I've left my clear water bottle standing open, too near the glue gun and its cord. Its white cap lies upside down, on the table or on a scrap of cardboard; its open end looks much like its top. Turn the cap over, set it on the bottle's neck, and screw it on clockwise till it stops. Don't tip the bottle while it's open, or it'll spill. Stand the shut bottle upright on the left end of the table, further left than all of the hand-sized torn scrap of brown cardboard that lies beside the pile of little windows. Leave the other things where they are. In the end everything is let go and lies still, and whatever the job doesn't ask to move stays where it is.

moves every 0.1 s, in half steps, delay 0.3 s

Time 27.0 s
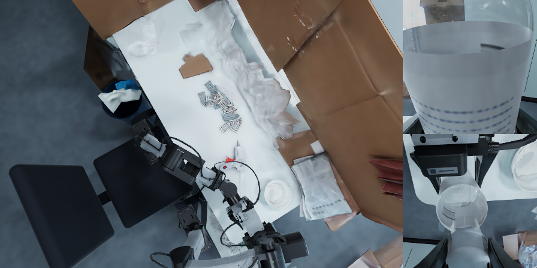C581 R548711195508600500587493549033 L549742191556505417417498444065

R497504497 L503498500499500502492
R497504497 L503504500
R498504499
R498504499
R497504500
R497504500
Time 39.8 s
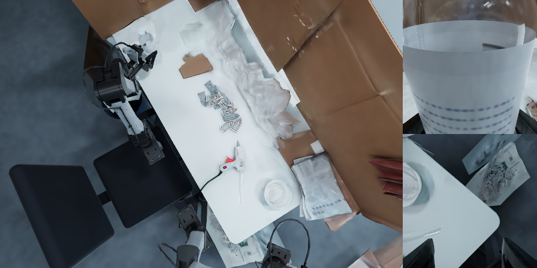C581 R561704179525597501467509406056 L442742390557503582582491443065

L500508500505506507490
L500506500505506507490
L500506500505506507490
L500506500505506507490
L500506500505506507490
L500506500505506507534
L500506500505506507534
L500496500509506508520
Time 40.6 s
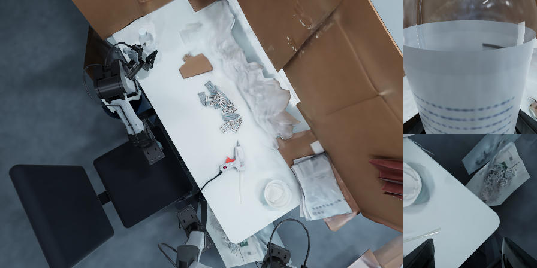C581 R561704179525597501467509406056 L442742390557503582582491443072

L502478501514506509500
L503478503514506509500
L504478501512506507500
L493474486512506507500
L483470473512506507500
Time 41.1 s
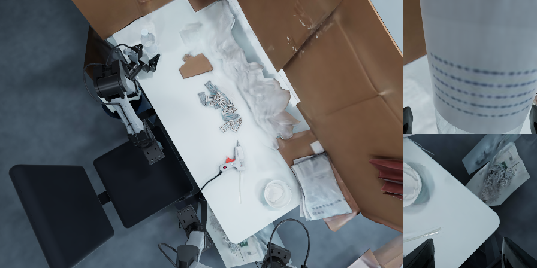C581 R561704179525597501467509406056 L441746390557506582582489444098

L471466453512508507500
L473456441514510509500
L484452448516512508500
L493456452516514508500
L496462458514514509500
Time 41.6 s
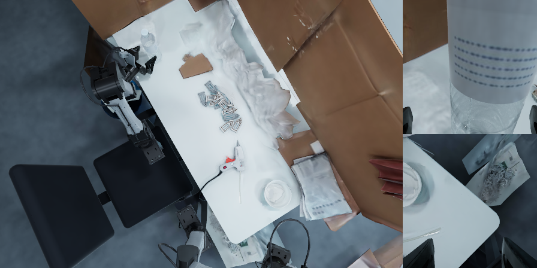C581 R561704179525597501467509406056 L435745385554506584584488447098

L496462461514512509500
L498462467515512510500
L503468471514512509500
L506470477514512509500
L508470478514512509500
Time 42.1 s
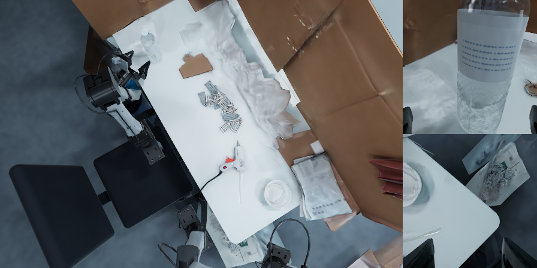C581 R561704179525597501467509406056 L430743378555505584584489446098

L505468478514512509500
L502468476514510509500
L502468476512510510500
L508470481512510510500
L510470488514510511500
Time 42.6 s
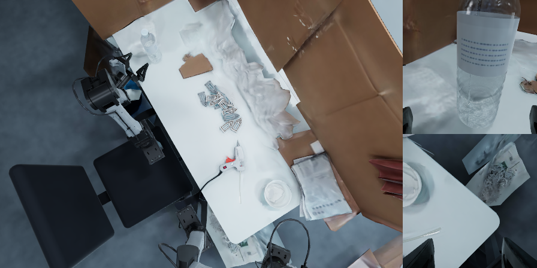C581 R561704179525597501467509406056 L428742376555505583583488446098

L512474489514510509500
L510474490514510509500
L510476490512510507500
L510478490511508509500
L510478490511508509500
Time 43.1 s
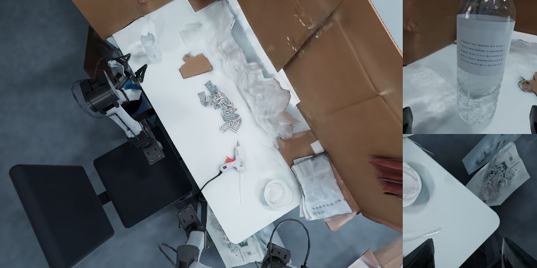C581 R561704179525597501467509406056 L428741375556504583583489445098

L510478490511508509500
L509476492512508507500
L509476492512508507500
L509476492512508507500
L509478492509508508500
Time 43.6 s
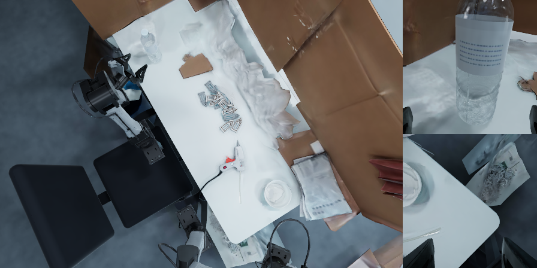C581 R561704179525597501467509406056 L428741374556505583583489445098

L509478492509508508500
L509478492512508507500
L509474492514508509500
L509476492512508507500
L510480490509508508500
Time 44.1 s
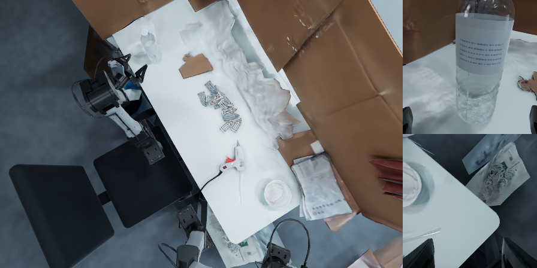C581 R561704179525597501467509406056 L428741374556505583583489445098

L510480490509508508500
L509480492509508508500
L509476492512508507500
L509476492512508507500
L509476492512508507500
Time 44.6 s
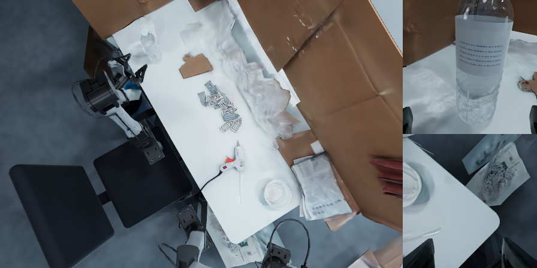C581 R561704179525597501467509406056 L428741374556505583583489445098

L509478492509508508500
L509478492509508508500
L509478492511508506500
L509474492514508509500
L509474492512508507500
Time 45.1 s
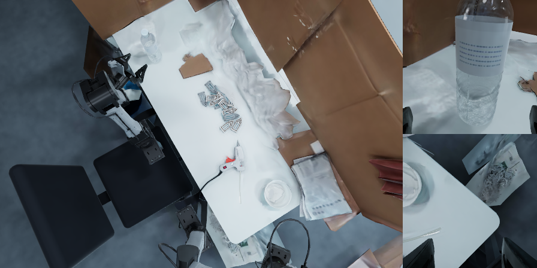C581 R561704179525597501467509406056 L428741374556505583583488445098

L509478492509508508500
L509478492511508509500
L509476492512508507500
L509474492514508509500
L509476492512508507500
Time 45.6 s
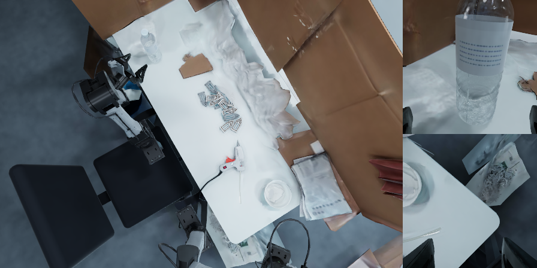C581 R561704179525597501467509406056 L428741374556505583583488445098

L509478492509508508500
L509478492509508508500
L509476492512508507500
L509472492514508509500
L509474492514508509500
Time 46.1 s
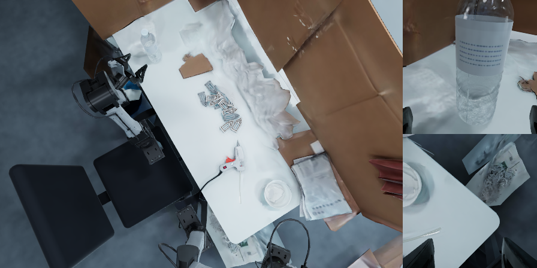C581 R561704179525597501467509406056 L428741374556505583583488445098

L509478492512508507500
L509478492512508507500
L509480492509508508500
L510482490508508506500
L509480492508508506500
